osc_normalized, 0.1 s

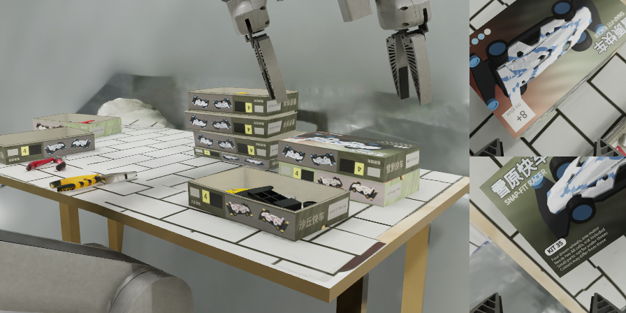R 636 -335 182, 20 -17 -97, 67 74 0, 67. L 514 -131 179, 21 -24 -95, -71 -70 2, 67. Camera -221 -655 267, 74 63 -22, 65 -76 0

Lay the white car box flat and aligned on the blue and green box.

[-0.011, -0.010, -0.014, -0.001, 0.008, -0.004, -0.13, 0.000, 0.000, 0.000, 0.000, 0.000, 0.000, -0.13]
